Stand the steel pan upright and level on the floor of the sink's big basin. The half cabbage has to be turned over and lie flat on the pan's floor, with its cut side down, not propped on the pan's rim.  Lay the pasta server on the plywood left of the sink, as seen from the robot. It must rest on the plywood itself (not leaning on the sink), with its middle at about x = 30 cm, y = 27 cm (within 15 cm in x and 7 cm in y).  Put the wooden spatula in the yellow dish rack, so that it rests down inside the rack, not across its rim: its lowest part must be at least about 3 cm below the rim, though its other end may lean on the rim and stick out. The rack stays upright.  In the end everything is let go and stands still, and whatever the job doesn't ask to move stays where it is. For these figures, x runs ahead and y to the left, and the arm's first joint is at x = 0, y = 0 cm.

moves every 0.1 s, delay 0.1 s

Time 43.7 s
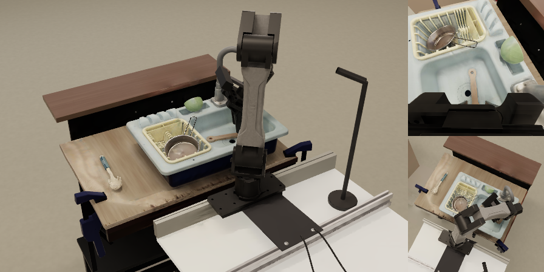C534 R524713572445583491483499599045

R498514495497501501500
R498512496497501501500
R498512496497501501500
R498512496498502501500
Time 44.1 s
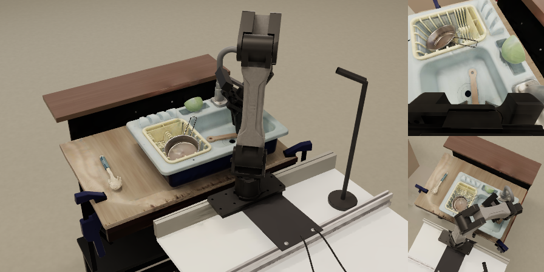C534 R524714572445583491483500599045

R498511497
R498511497
R499509498
R500506501
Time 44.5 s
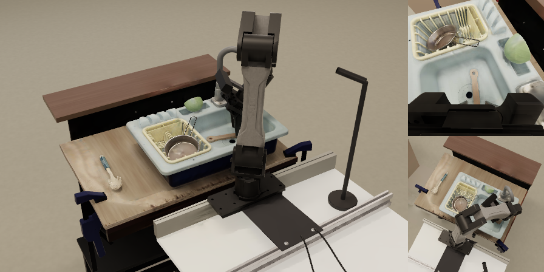C534 R524715571444582489483501599045

R500503501
hold
hold
hold
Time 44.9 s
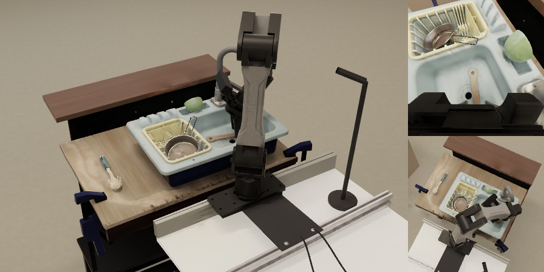C534 R524717571444582490484501599045

hold
hold
R500500499499499500460
R500500500499499500460
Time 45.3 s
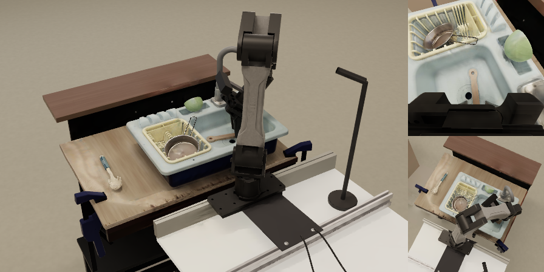C534 R524717571444582490485501599032

R500500500499499500468
R500500500500500500483
R500500500500499500483
R500500501500499500483
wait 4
R500493503500501501490
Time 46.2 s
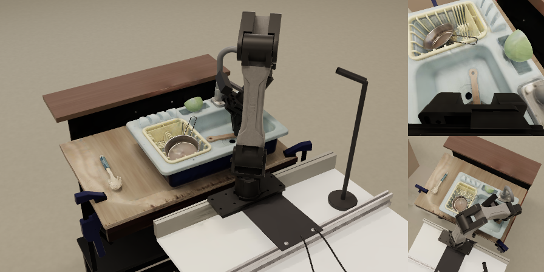C534 R524717571444582490485501599018

R499486504500502501490
R497485508500504503490
R495485508500506505490
R494488507498507506490
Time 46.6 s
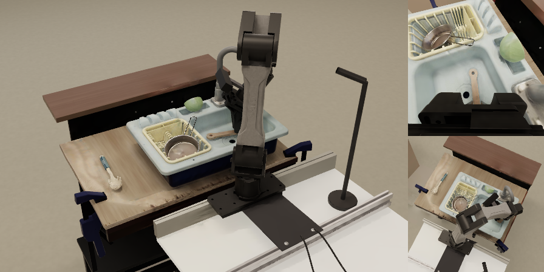C534 R524715574443582492485500599018

R495491503497506505490
R496495502497506504490
R497498501498505503490
R497501501498505503490
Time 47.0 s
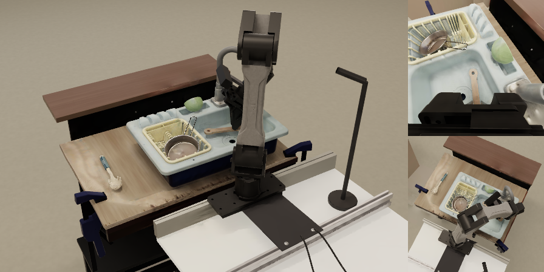C534 R522714576440580493489500599018

R499501502499505503490
R500499502500504502490
R500498502500504501490
R500497502
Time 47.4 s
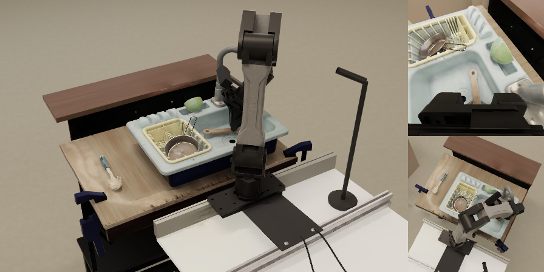C534 R521715575438578492490502599018

R500498502
R501498502
R501498502
R500498502
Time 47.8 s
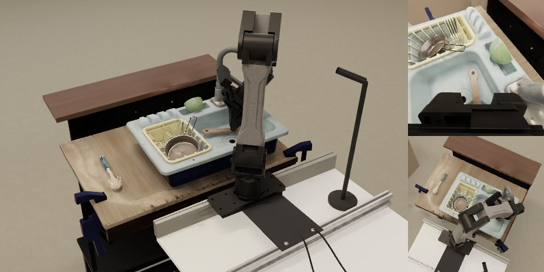C534 R521715575438578493492503600018

R500498501
R500498501
hold
hold
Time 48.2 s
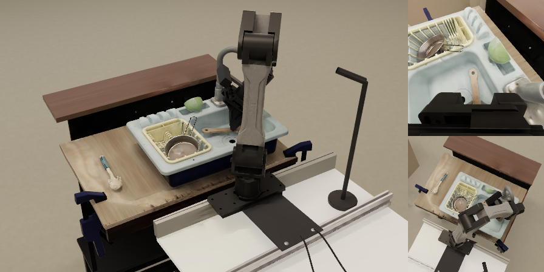C534 R521715576437578493493503600018

R500498499
hold
hold
hold
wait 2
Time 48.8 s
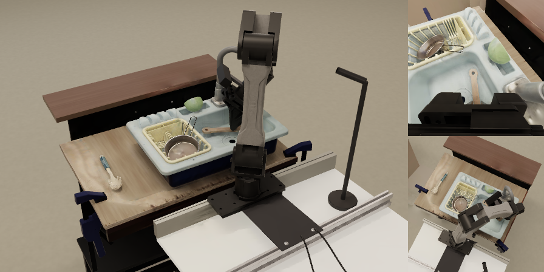C534 R521715576438578494493502600018

hold
hold
R500500500500499500521
R500500500500499500521
R506485499500506500520
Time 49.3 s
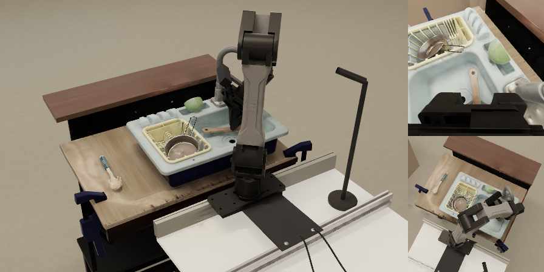C534 R521715576438578494493502600027

R510470498500512500500
R508466496500519499500
R502469493498524499500
R492480487495527500500
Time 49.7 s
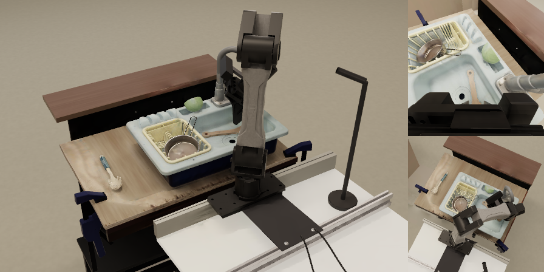C534 R523705577439579507506496600037

R486490485493529501500
R483494490494531500500
R482494495496531499500
R485494498496532498500
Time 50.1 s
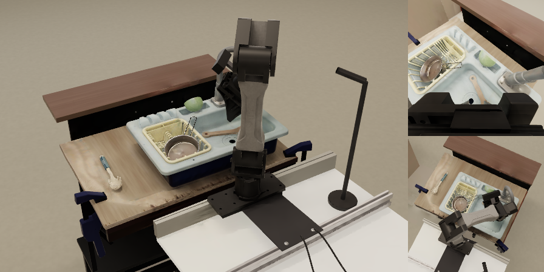C534 R519702571441579517529501596037

R488495499496534497500
R489495499496535496500
R490496498496535496500
R491495498496536496500
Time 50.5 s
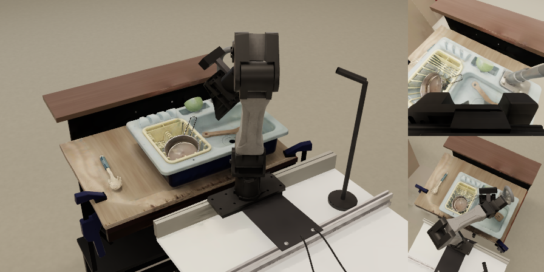C534 R511698567450580532556502583037

R492496498496536496500
R492496497496537496500
R493497496496537496500
R494497496496538497500
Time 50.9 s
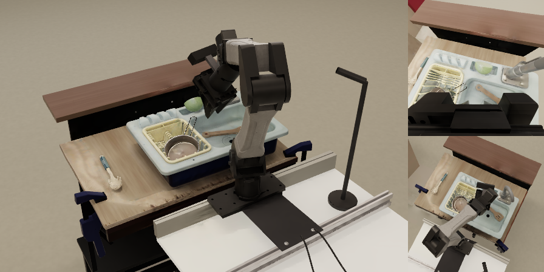C534 R506696565460582541574503567037

R495497496496538497500
R494496496496538497500
R494494496497538496500
R494490496497538496500
